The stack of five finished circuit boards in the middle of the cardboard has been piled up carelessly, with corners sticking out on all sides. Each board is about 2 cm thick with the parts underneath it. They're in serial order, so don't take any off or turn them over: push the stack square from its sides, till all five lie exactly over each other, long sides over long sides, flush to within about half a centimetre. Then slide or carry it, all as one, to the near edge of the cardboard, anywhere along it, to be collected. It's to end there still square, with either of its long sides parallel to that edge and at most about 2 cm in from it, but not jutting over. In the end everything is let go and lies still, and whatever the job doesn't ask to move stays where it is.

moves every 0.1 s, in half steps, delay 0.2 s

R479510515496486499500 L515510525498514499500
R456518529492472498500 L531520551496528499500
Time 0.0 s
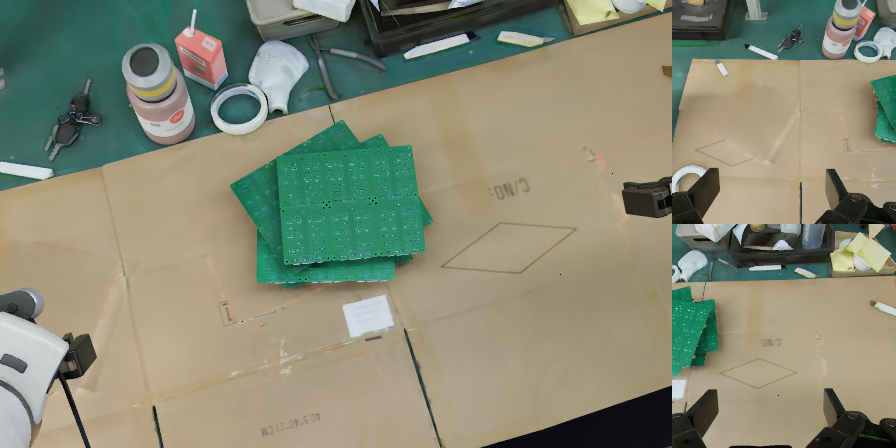C569 R594721349486587547596500528088e619674199 L419719298486587547595500530088e479675158

R426540551487454494500 L553542589492548498500
R403554573483440493500 L571560619489562497500
R385576591480428490500 L584584644485576495500
R377594603477420487500 L588600660482584497500
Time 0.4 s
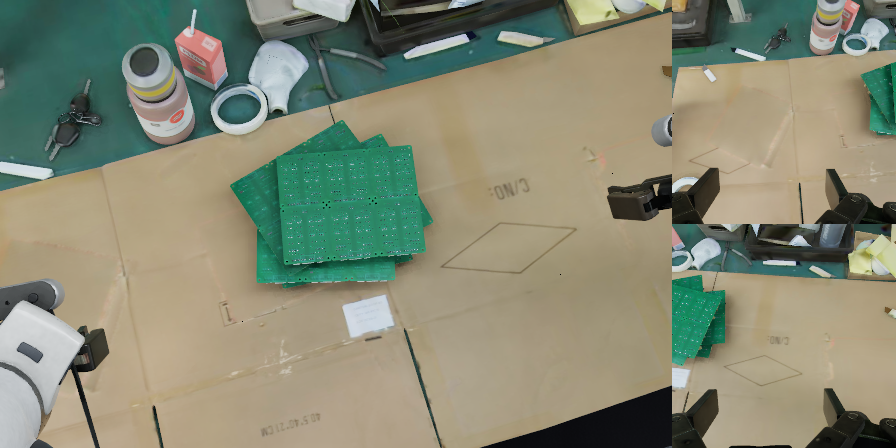C569 R587726351481589541589499545088e623668208 L425724305492588547599502513088e472669163

R373616610476412482500 L585620668482592499500
R374630614479408481500 L582634671481596501500
R378642614482406476500 L577648667482596505500
R383650611485406473500 L570656663483596509500
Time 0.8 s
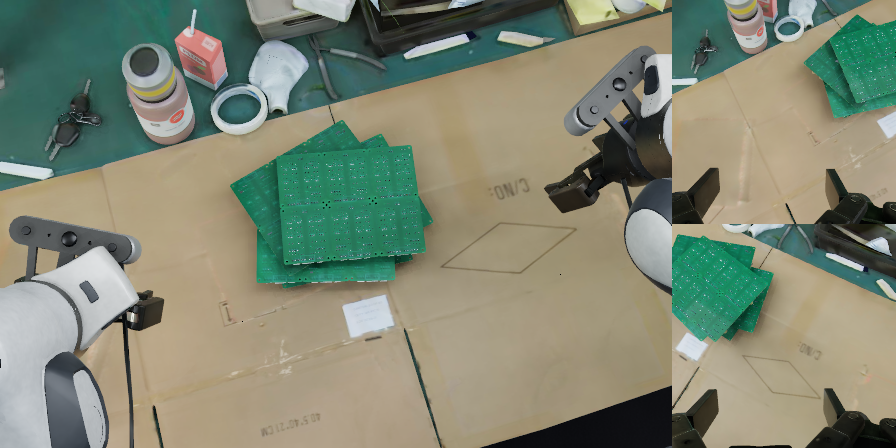C569 R569742362473594521561500579088e623653238 L439740325513591539595500468088e455655185

R396652604492408472500 L561658650485594514500
R404652596494410473500 L552658639487592515500
R421646583499418477500 L541650621491586516500
R434636572501424477500 L533644604493580515500
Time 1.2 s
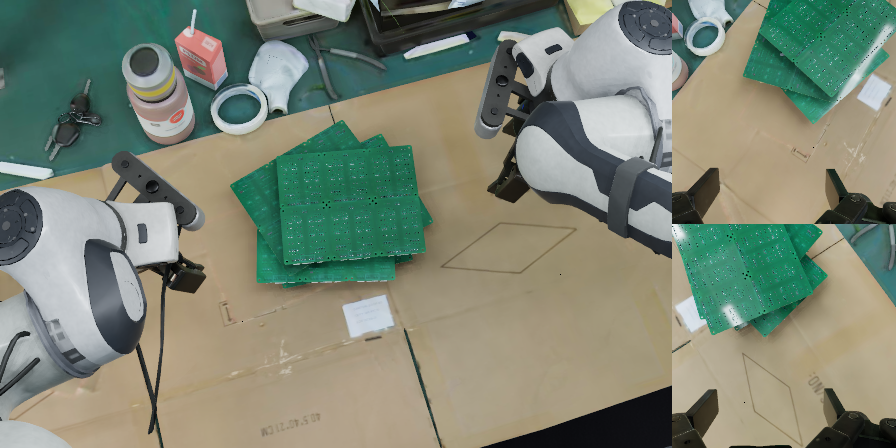C569 R553765374481598503517500599088e605648270 L451764344525594522568499427088e452648223

R450616556503434482500 L525622576494568513500
R460596542502444486500 L520602558495560509500
R472556529502464494500 L514560538497540503500
R484522520502480499500 L510524524499522498500
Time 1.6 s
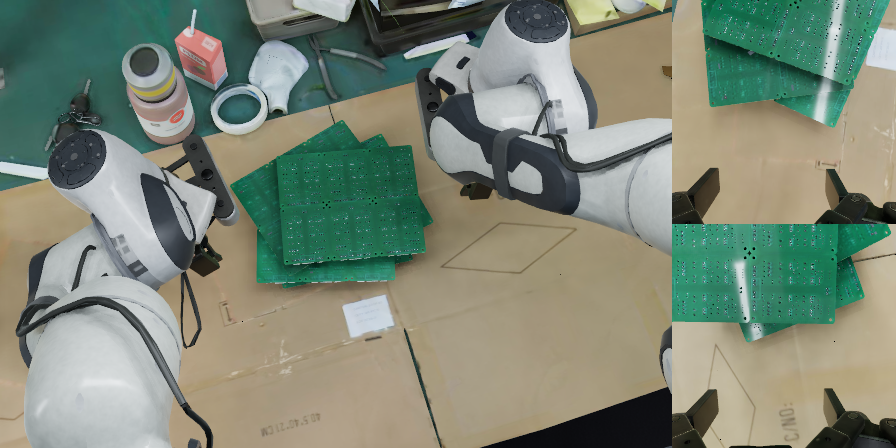C569 R545786381493600498481501598088e587654288 L455786356522597509537500407088e461654250

R489498516501490502500 L504498514501510496500
R492488512503494505500 L503486509502506494500
R493486508501496504500 L505484506502504494500
R494490505 L506486502500504494500
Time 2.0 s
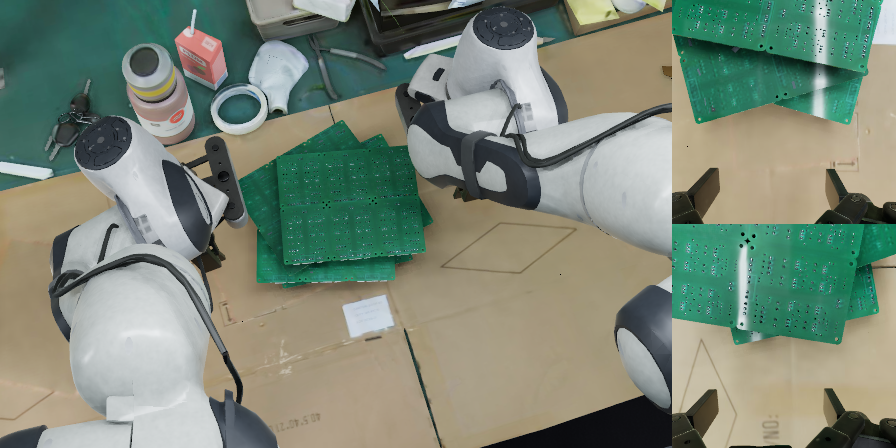C569 R544790383495600498473501596088e582657293 L455791358520598507529500404088e464658258

R494490505 L508486502500504494500
R495490503 L506488502500504494500
R495490503 L506488502502504494500
R495490503 L506488502502502494500
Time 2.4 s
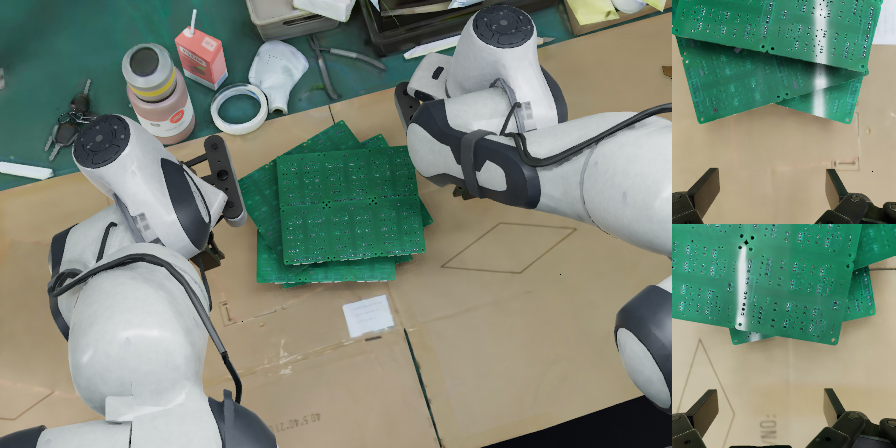C569 R544790383495600498473501596088e582657293 L455790359521598506529500404088e464658258

R495490503 L506488502502502494500
R495490503 L508488502502502494500
R495492503 L508488502502502494500
R496494501 L508488502502502494500
R499494498 L508488502502502494500
R499496496 L506490500502502494500
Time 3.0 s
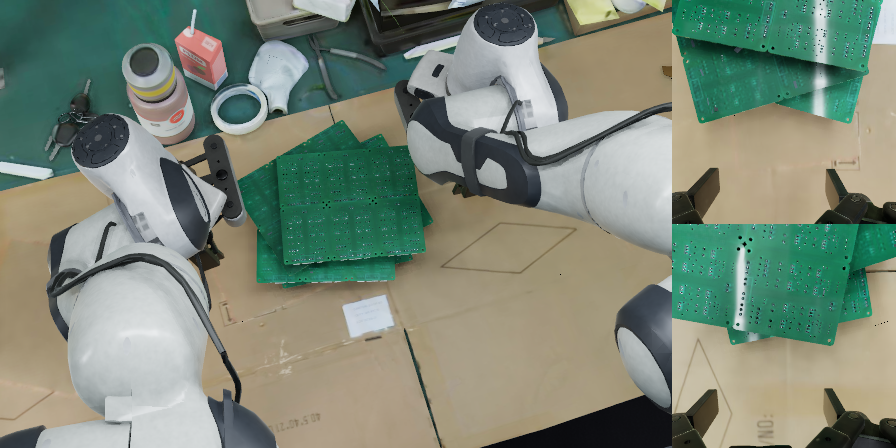C569 R543789384494600498472500596088e582657293 L455790359521598506529500404088e464658258

R497496495 L504490499
R497496495 L505492497
R497496495 L505492497
R497496495 L505492497
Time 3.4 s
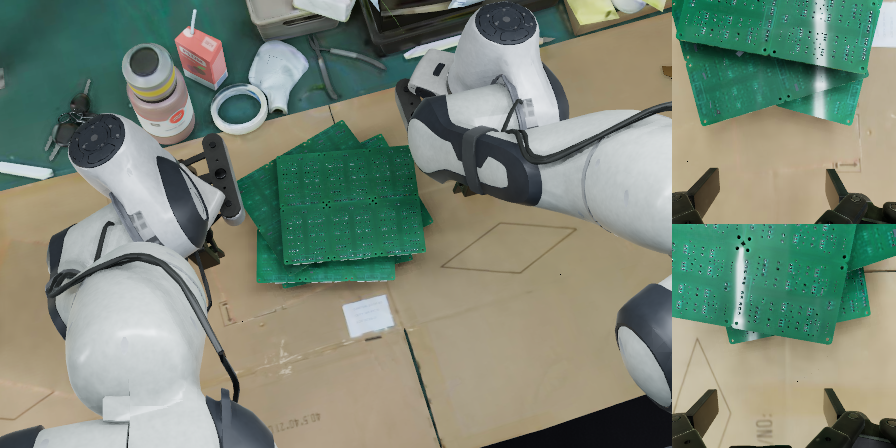C569 R544789385494600498472500596088e582657293 L455790359522597507529500404088e464658258

R497496495 L505492497
R497496495 L505492497
R499496496 L503494497
R499496496 L503494497
R501498496 L501496496
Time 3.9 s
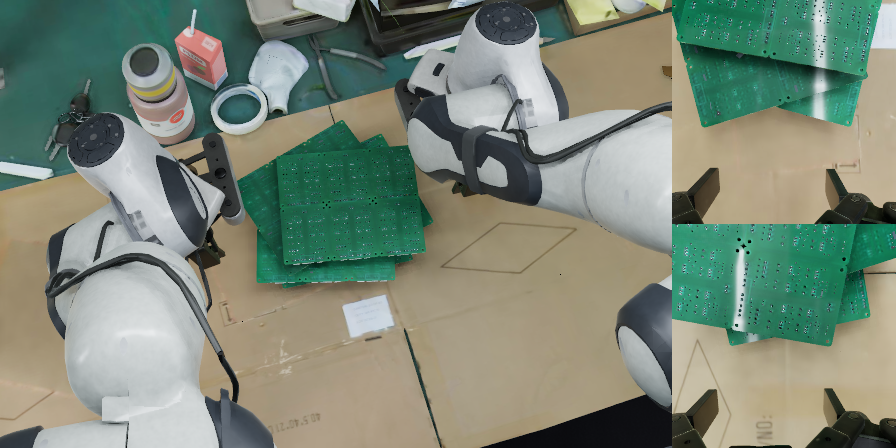C569 R543789384494600498472500596088e582657293 L456789359523597507528500404088e464657258

hold
hold
hold
hold
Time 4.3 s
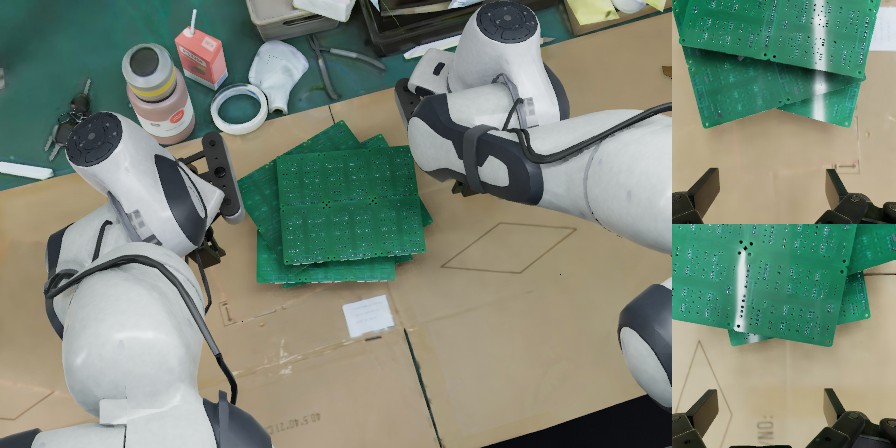C569 R543788384493600498472500596088e582657293 L456789359523597507528500404088e464657258

R504530495 L503530497499502504500
R506558493 L506558495498502508500
R504596493501502498500 L507590498496502513500
R500626500504502495500 L503616505496500520500
R491632503506502493500 L505624512495498524500
R482628505506500493500 L509624517494498525500
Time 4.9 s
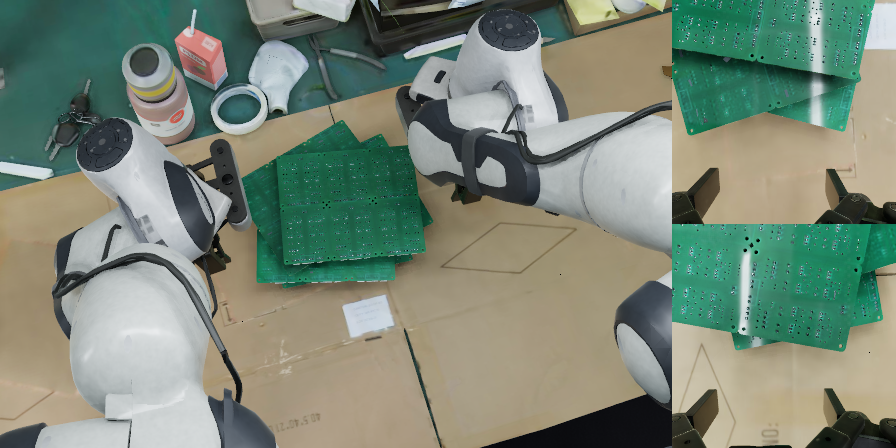C569 R543796382492600496473502596088e580659295 L458795357521598505526499404088e465659260

R466592502 L516592524495496524500
R453556503504500499500 L522558532498496520500
R443528504 L523534534499496518500
R436514504503504503500 L522520532499496518500
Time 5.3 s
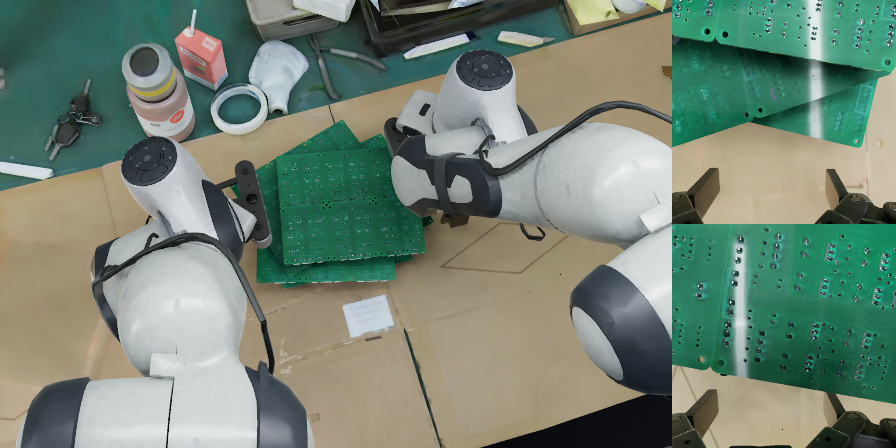C569 R540811379495600496471502596088e575664300 L462809357514599502526498403088e470664267

R443510504503506503500 L520516531500498515500
R444512500504506501500 L519516529500498513500
R438514498504506501500 L521520527502500509500
R426514495503506503500 L533518531502500509500
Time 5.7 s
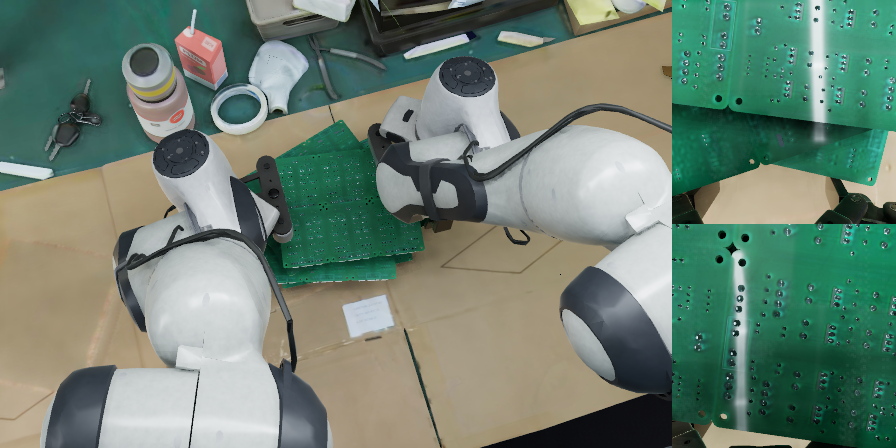C569 R535811378493600496471502596088e573666301 L466809359512599502526499403088e472666268

R423514492503506503500 L536518532502502507500
R422514487503506503500 L541518531500502506500
R422514483503504505500 L541518531500504506500
R424514481503504505500 L541518531501504504500
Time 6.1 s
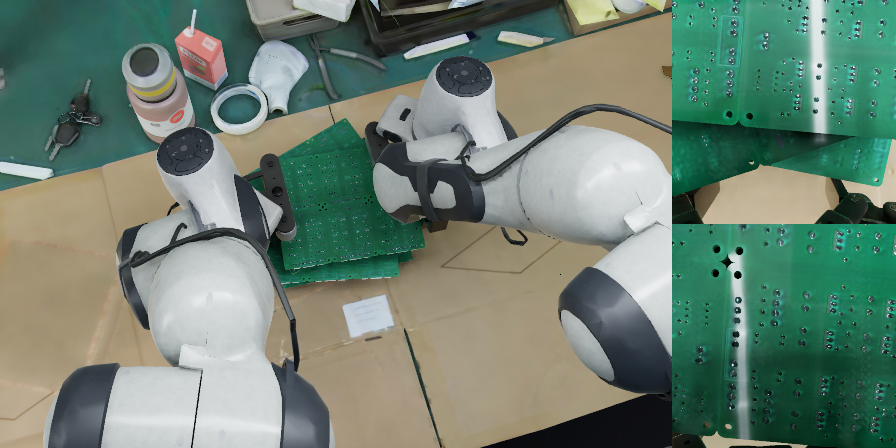C569 R532810379492600496474501597088e573666301 L468809360512599502525499403088e473666268

R425514479503504505500 L539516529501504504500
R425512478503504503500 L540516527501504504500
R424512475503504503500 L541516525499506504500
R424512475503504505500 L541516525499506502500
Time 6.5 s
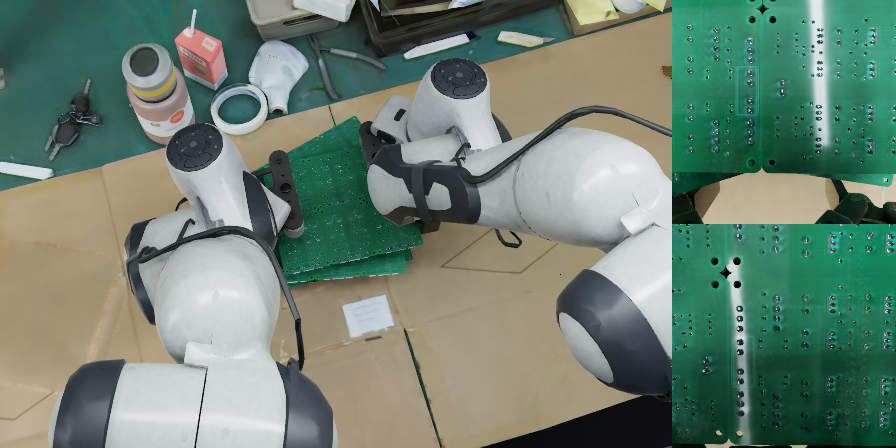C569 R530810378491600497476501597088e572666301 L471809362512599503523500403088e473667269

R425512471501506502500 L542516527499510504500
R424512467501510502500 L543516532501512504500
R421510464503512503500 L546516535501516504500
R420510461504514501500 L550516534499520504500
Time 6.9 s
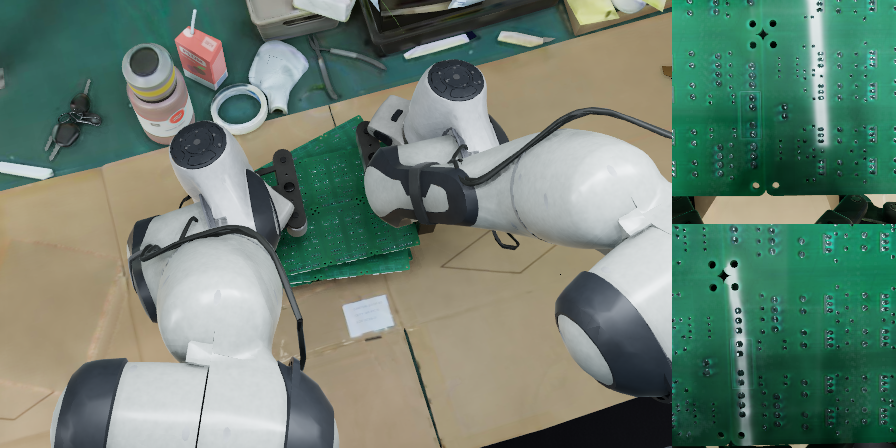C569 R529810378491600497479501598088e572666301 L471809362512599502522500402088e474667269

R418510461504514501500 L557516534499522504500
R417510458506514502500 L561516533499524504500
R418510461506508502500 L565516528499522504500
R500500500500500500500 L500500500500500500500
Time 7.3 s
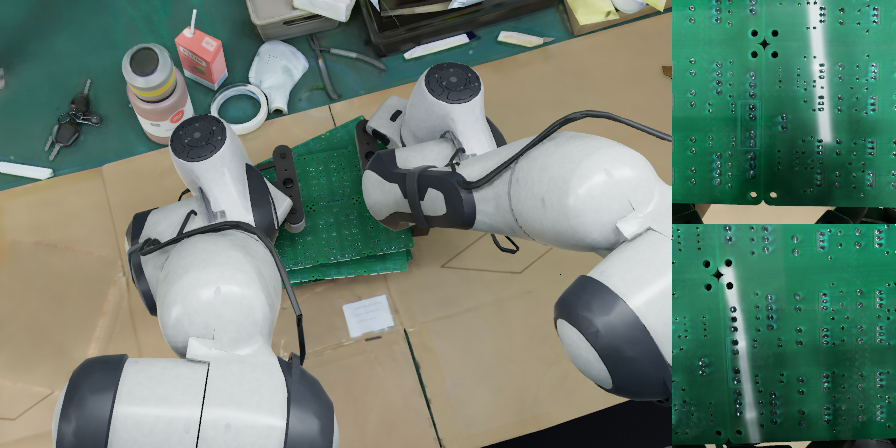C569 R528810377491600498486501599088e572666300 L470808365511599502518500402088e473668270

R500500500 L500500500500500500500
R508502509
R508502507
R507502506
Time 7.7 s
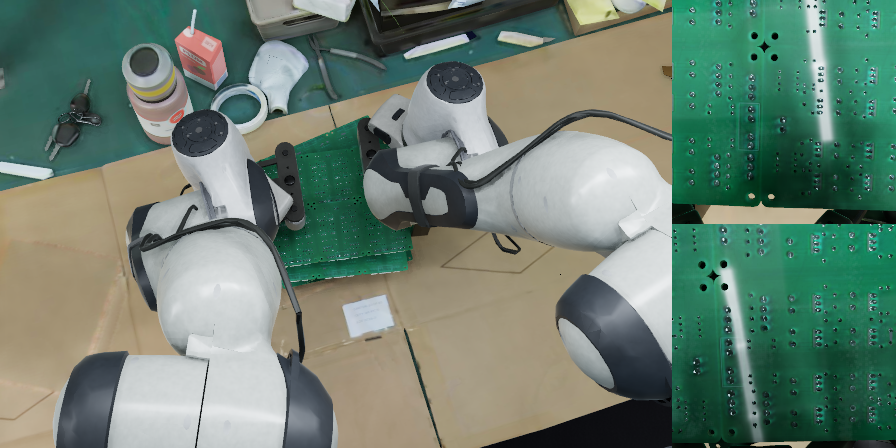C569 R528810377490599497487501599088e572666300 L471808366512599502517500401088e473669271

R505502506
R501502502
R561502506 L491502503499502504500
R618502510504496495500 L481500507500504508500
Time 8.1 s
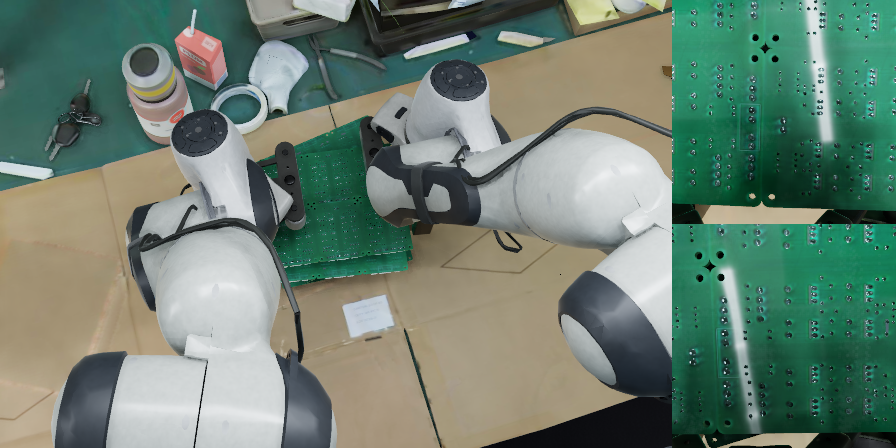C569 R529810378490599497487501599088e573665301 L471808366512599502517500401088e473668271

R615508507504496495500 L479514506500504508500
R587512501505498497500 L479526506500504508500
R526508491505498497500 L483526507500502506500
R477506485505498497500 L486526506500502506500
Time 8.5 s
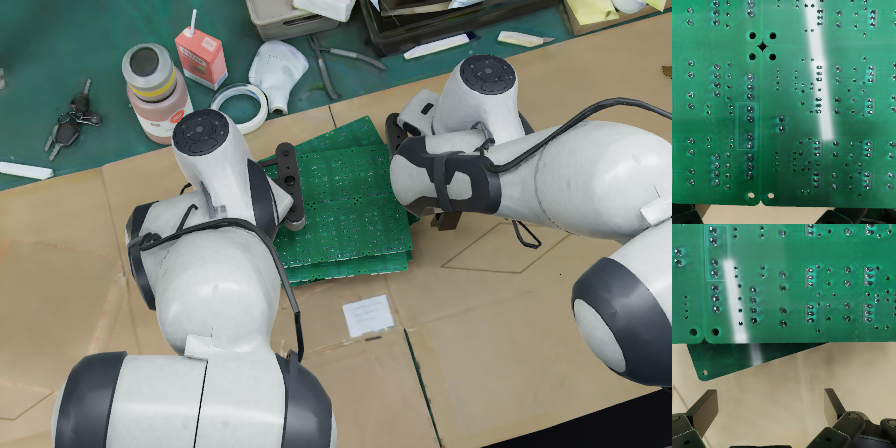C569 R543811380491600496486502599088e576665302 L471808365511599502516500401088e473668271

R449504483505498497500 L488524507500502506500
R442504485507500498500 L488524505500502506500
R440502490507502496500 L490524505500502506500
R443504495507502496500 L491524503500502506500
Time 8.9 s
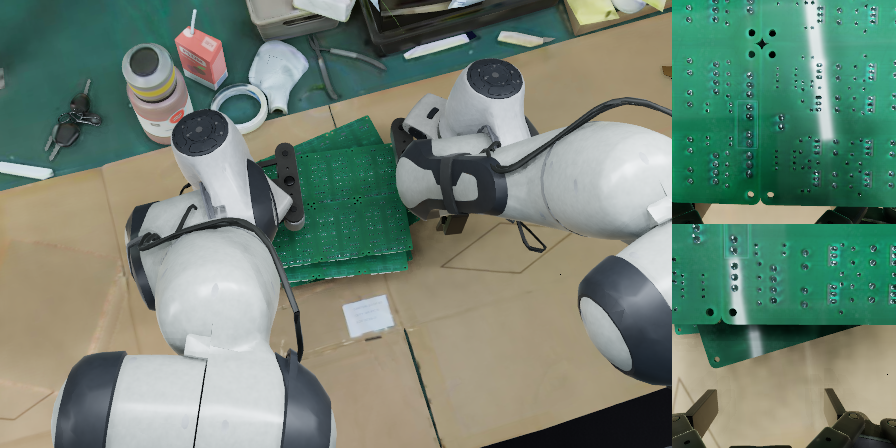C569 R538811377490599496484503599088e576664301 L470808365511599502516500401088e473669271

R446504498506502495500 L493524504500502506500
R448508501506504495500 L493524502500502506500
R459510504506502495500 L499524502500502506500
R469512507506498495500 L506524500498500506500
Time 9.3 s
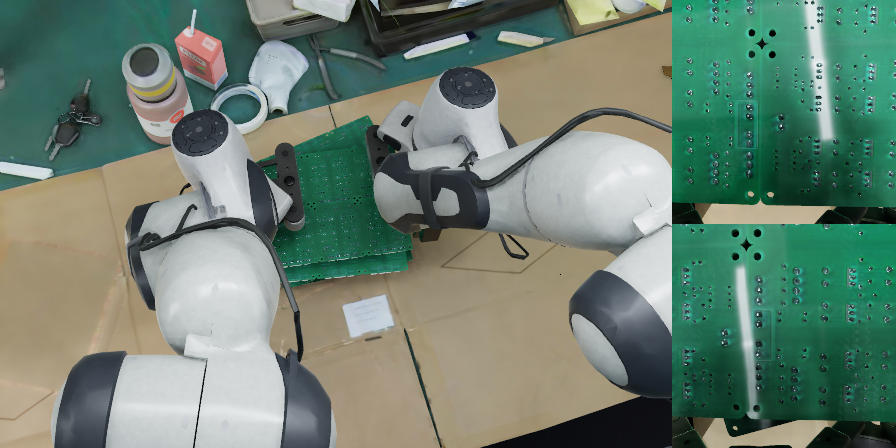C569 R529810375489599497484501599088e574664300 L470808365511599502516500401088e473669271

R464512508506496495500 L513524500499498504500
R458512508505494497500 L519522499
R452512506505492497500 L526522497499496504500
R448514505504490499500 L532522497499494502500
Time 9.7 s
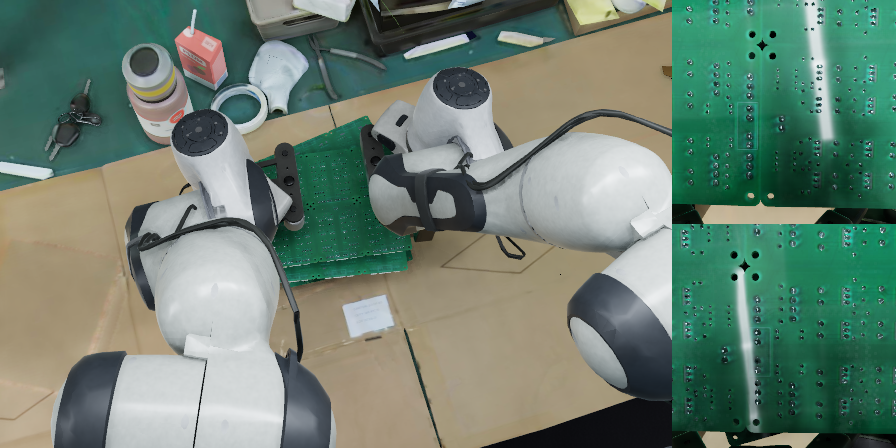C569 R529810375489599497484501599088e574664300 L470808365511599502516500401088e473669271

R445514502502488499500 L539520497499494502500
R439516501502488499500 L545520497500494500500
R435516499502486499500 L549520496501494502500
R432516498503484497500 L556518494501494502500
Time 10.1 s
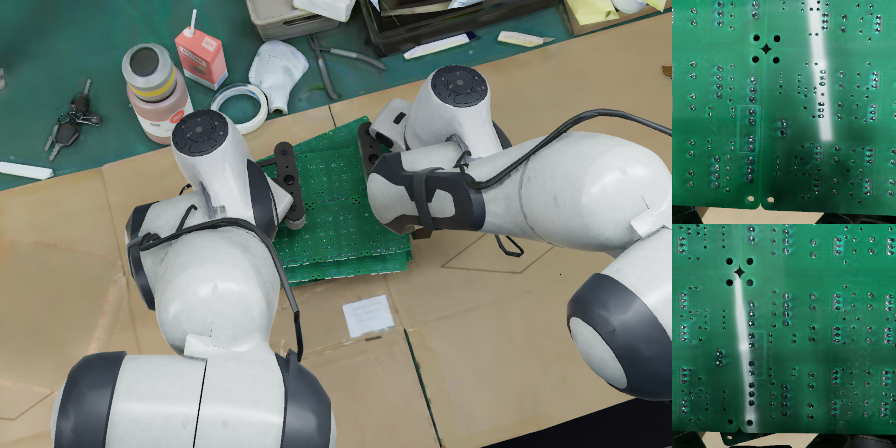C569 R528809376489599498483500599088e574664300 L471808365511599502519500402088e473668271

R425516498503482497500 L561518493501492502500
R420516497503480497500 L567516493501492504500
R421516493502484499500 L567516493499494504500
R422516489502486499500 L568516495
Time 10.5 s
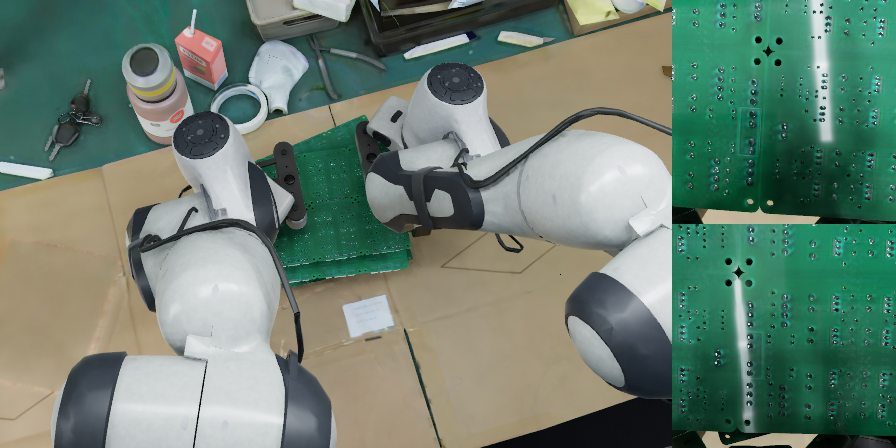C569 R528809377491600498481500598088e574665300 L470809365510599503522500402088e473668271

R423518485502486501500 L568516495
R423518485502486501500 L568516495
R424518483502486501500 L568516495
R424518483502486501500 L568516495
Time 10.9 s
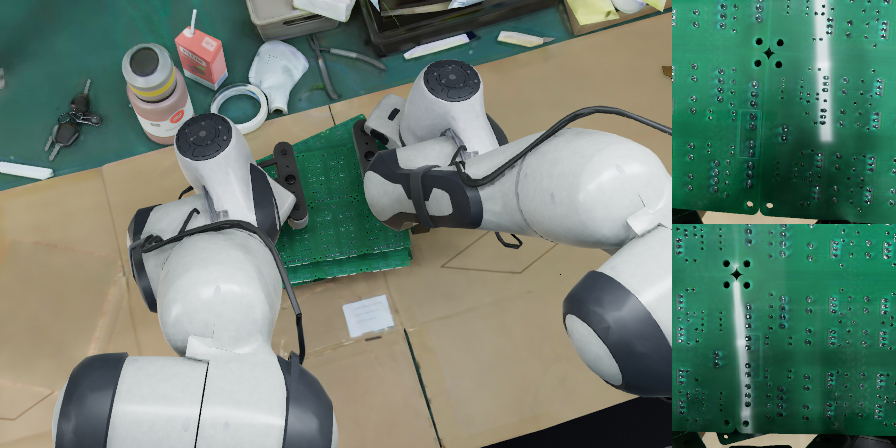C569 R528809378491600498480500598088e574665301 L470809365510599503524500403088e473668271

R424518483502486501500 L568516495
R424518483502486501500 L568516495
R522520509501492498500 L525520495499502504500
R622524532501496496500 L483522493498504506500
R620534532 L481534492499504504500
R605542527 L481546492499504504500
R538534507 L483546493498504506500
R476526491 L486544492498502506500
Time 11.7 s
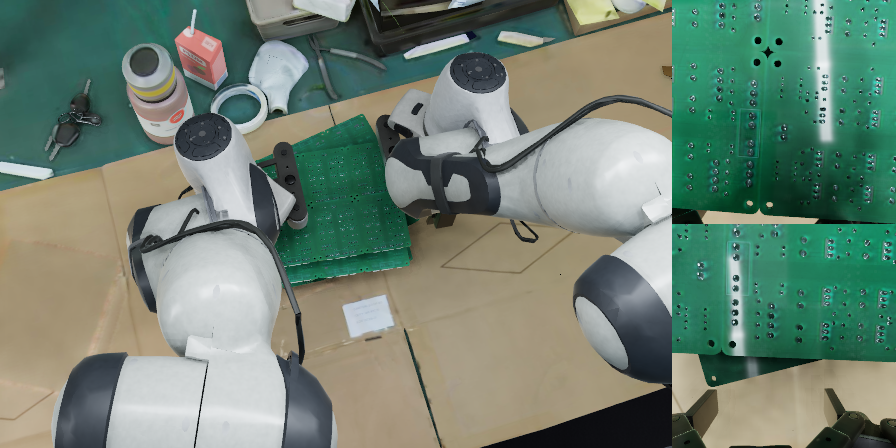C569 R542811382492600497479502598088e577665303 L470809365510599503522500403088e473668271

R440522484 L488544490498502506500
R436520485 L490544491498502506500
R440520490505502497500 L493544489498502506500
R445520496505504497500 L495544490498502506500
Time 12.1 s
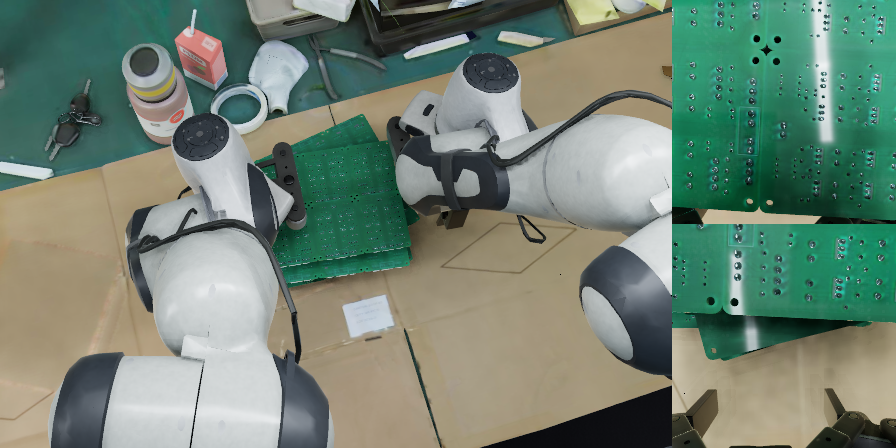C569 R538812379491599496476502597088e577665304 L470809365511599503522500402088e473668271

R446520498505504497500 L495544488498502506500
R446522500506504495500 L497544489498500506500
R456522501506506495500 L503544490498502506500
R465522504505506497500 L511544493496504505500
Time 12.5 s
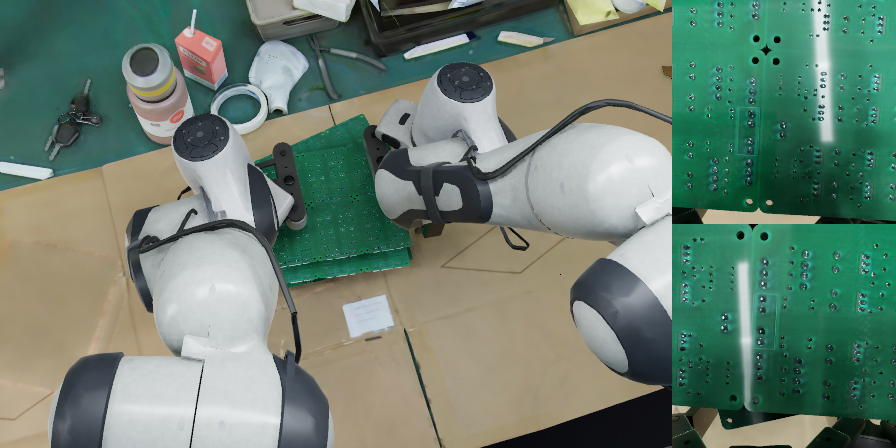C569 R530811376490599496476502597088e575666303 L470809365511599503522501402088e473668271

R464522502505504497500 L516542494497506503500
R459520498505504497500 L522542496497508503500
R453520496504506499500 L528542498498508501500
R447520495506504500500 L534542500498510501500
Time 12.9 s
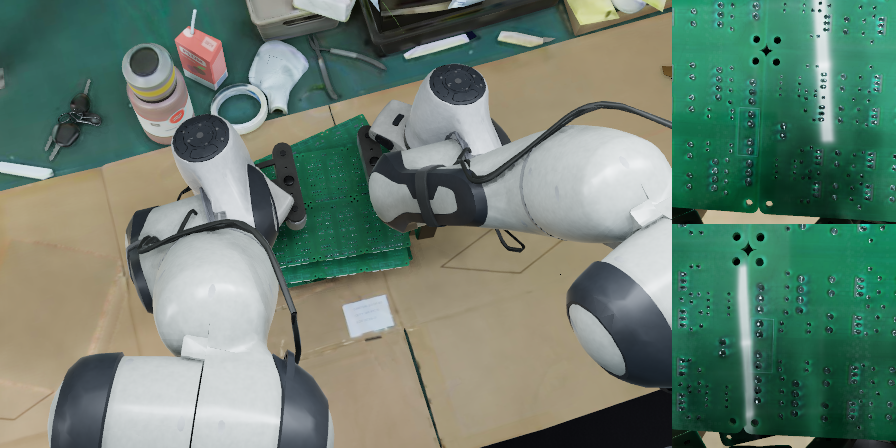C569 R529811376490599496479502598088e574666302 L470809365510599503522501402088e472668271

R444520492506504500500 L539542501498512501500
R438518490506504502500 L545540503498512501500
R435518487506504500500 L552540507498514501500
R429518485506504500500 L556540508498516501500
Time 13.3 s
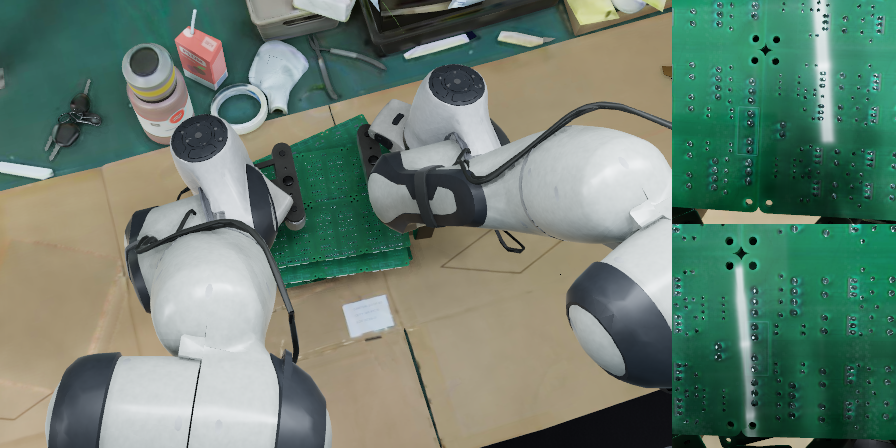C569 R529811376490599496481502598088e574666302 L470809365511599503522501402088e472668271

R426518482506504500500 L562540510497518503500
R422516481507502498500 L569538512497518503500
R422516481507500498500 L569538512497516503500
R424516481507498498500 L571538513498516501500
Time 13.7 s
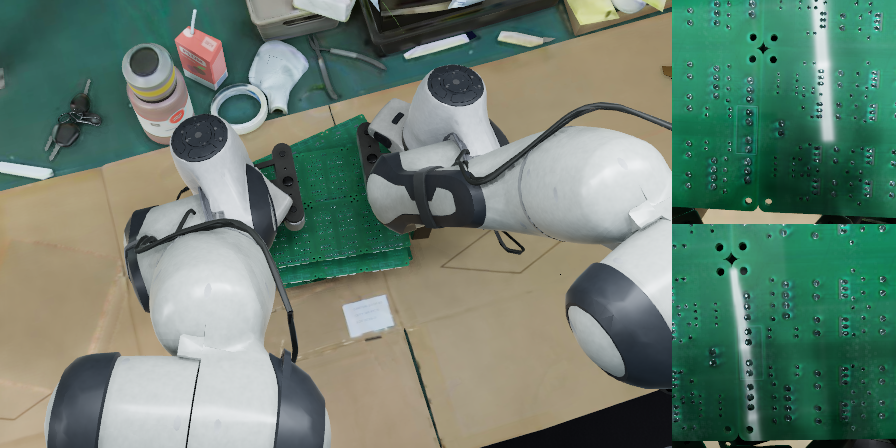C569 R528811376490599497486502599088e574666302 L470809365510599503520501402088e472668271

R424516481506494500500 L572538511498514501500
R424518481506494500500 L572538511498514501500
R424518481506494500500 L572538511498514501500
R424518481506494500500 L572538511498514501500
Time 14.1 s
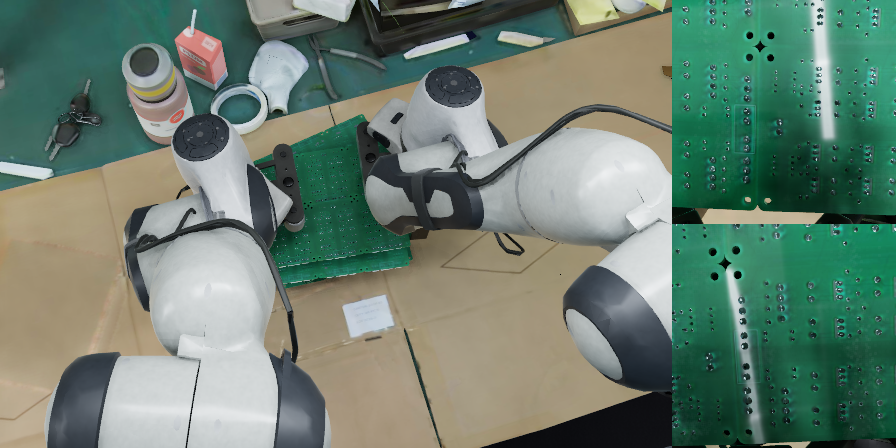C569 R528811376491600497487502599088e574666302 L470809365510599503519501402088e472668271

R424518481506494500500 L572538511498514501500
R424518481506494500500 L572538511498514501500
R527520500507494498500 L529542509498510501500
R628524520505492497500 L484544504497508503500
R628524518503494497500 L484554504497508503500
R611520514 L485564502496506505500
R539506501 L489564503496502505500
R474500488 L494560505496502505500
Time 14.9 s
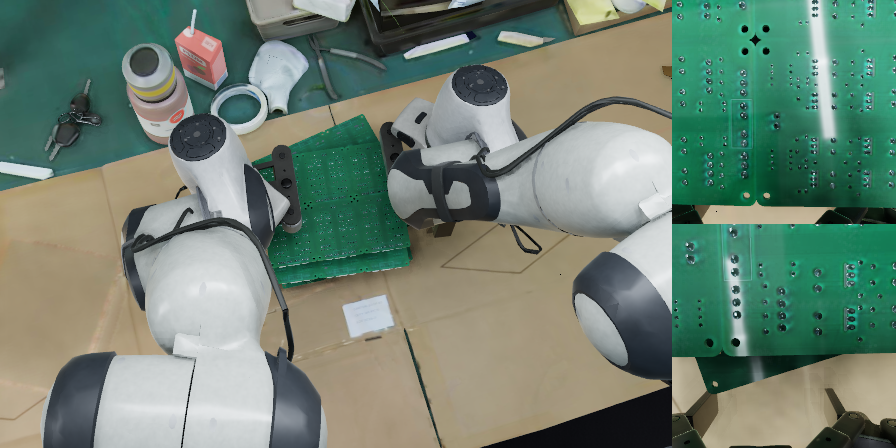C569 R543815379492600496485502599088e577666304 L469809365511599503516501401088e471668271

R439498480506496500500 L497560503496502505500
R432500482507498498500 L499560504496502505500
R437502487505502497500 L501560502496502505500
R443504493505504497500 L503560503496502505500
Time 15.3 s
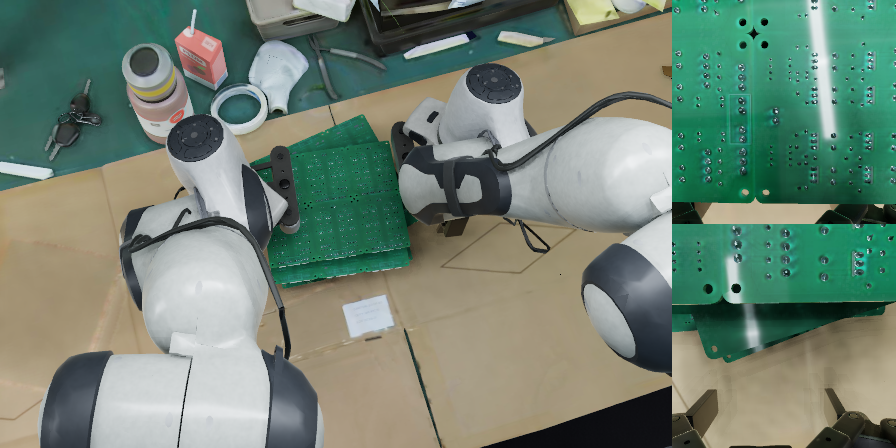C569 R538814377491599496483502599088e578666304 L469809365511599503516501401088e470668271

R446504498506504495500 L505560504496502505500
R448508499506504495500 L508560502496502505500
R458510502504500495500 L514560502496500505500
R467514505 L520558502
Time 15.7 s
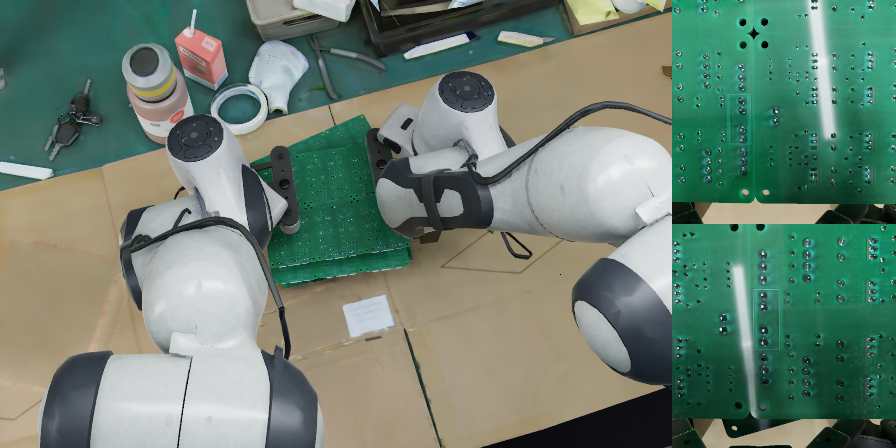C569 R530813375489599497483501599088e575666303 L469809365511599503516501401088e470668271

R465514506503496497500 L527558500497498503500
R459516504503494497500 L534558500
R455516503502492499500 L540558498497496503500
R449516502502490499500 L547556497498494501500
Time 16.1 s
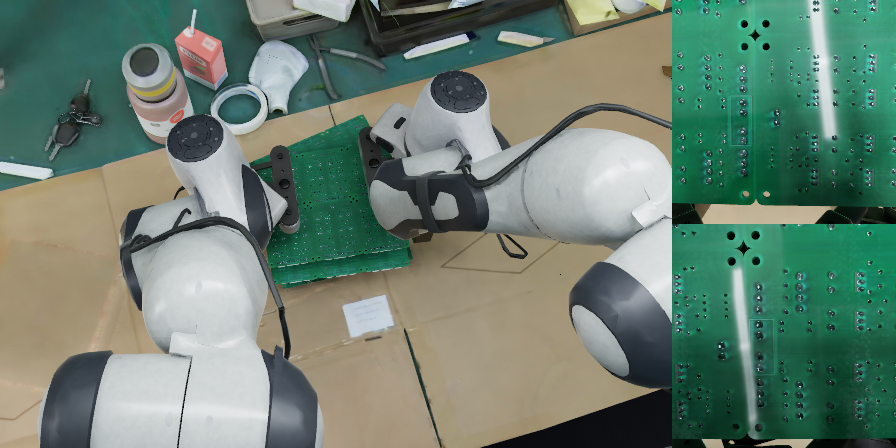C569 R529812375490599498484501599088e575666302 L469809365511599503516501401088e470668271

R443516502502490499500 L553556497498494501500
R439516501502488501500 L557556496498494499500
R434516499502486499500 L564554496498494501500
R427514499502484499500 L568554495498494501500
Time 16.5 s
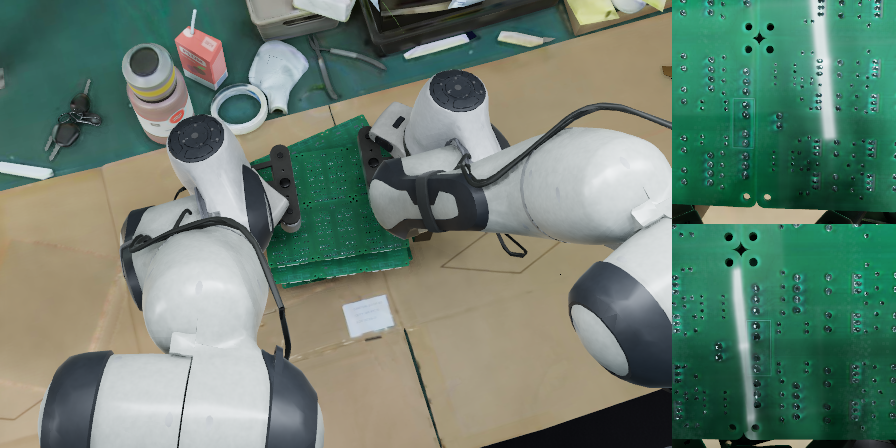C569 R529812376490599498483500599088e575666302 L469809365511599503519501402088e471668271

R421514497502482499500 L573554495497494503500
R416514496504482499500 L579552494497494503500
R416514496504484499500 L577552494
R417514492504486501500 L575552493
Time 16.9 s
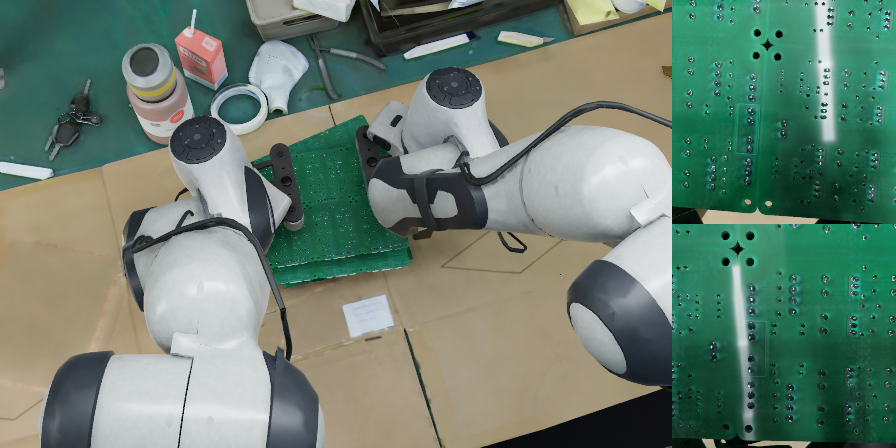C569 R529812377491600497480501598088e575666303 L470809365510599504524501403088e471668271

R417514492504488501500 L573552495
R417514490504488501500 L573552495497504503500
R417514490504488501500 L573552495497504503500
R417514490504488501500 L573552495497506503500
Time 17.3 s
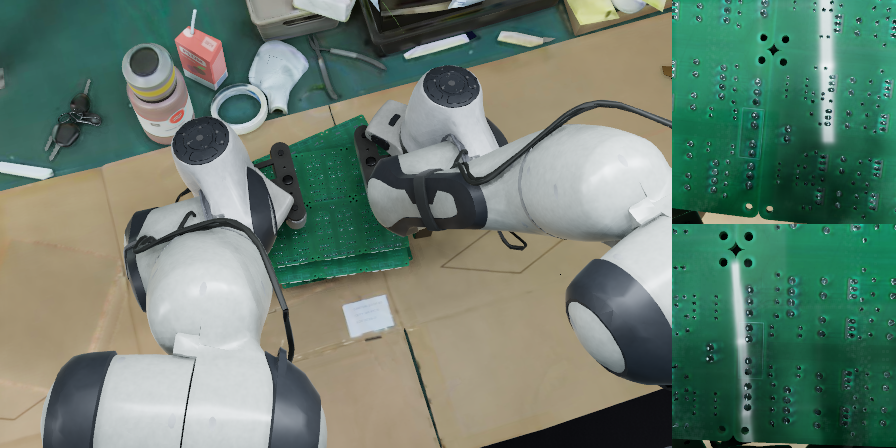C569 R529812377492600498479501598088e575666303 L470809366510599504526501403088e471668271

R417514490504488501500 L573552495497506503500
R417514490504488501500 L573552495497506503500
R471512506502492501500 L528522490497506503500
R527510521502494499500 L486492485496506505500
R553508526502500499500 L465496492496512505500
R579508528501508498500 L446498498496516505500
R584508485501534498500 L418504536496538505500
R580506436501556498500 L400510570496560505500
R549502379502580499500 L418512621498582506500
